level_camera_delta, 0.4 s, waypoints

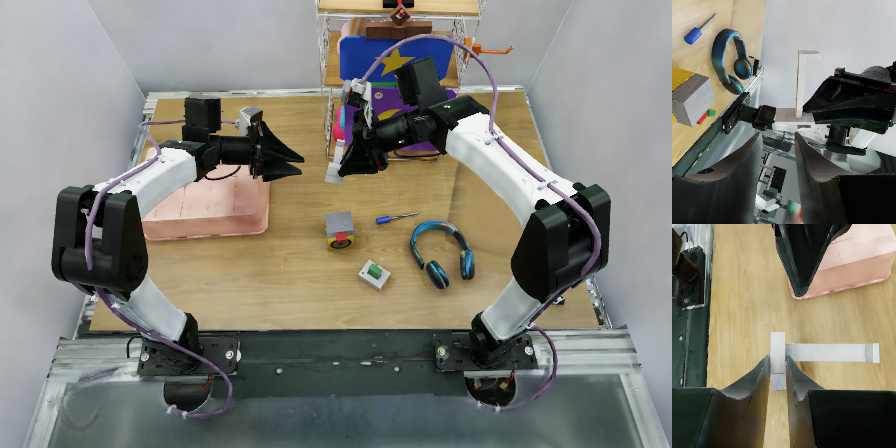R 0 609 467, -91 41 -1, 9 22 97, 12. L -96 640 500, 94 28 19, 24 -95 22, 27. Camera 861, -2 87 49, 100 2 0

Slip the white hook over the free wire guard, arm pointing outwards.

R483511486500488505488 L500499500499500500501
